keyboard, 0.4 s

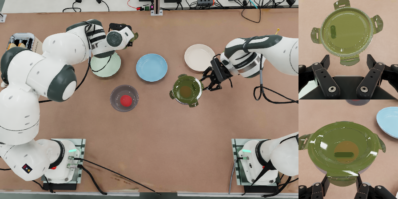R 278 962 404, -63 75 -18, -28 0 96, 54. L -205 976 705, -7 84 53, 99 13 -8, 78. Camera 1041, -3 95 32, 100 3 0

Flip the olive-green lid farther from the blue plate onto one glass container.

R> d5 f6 w1 i3 l12 x40
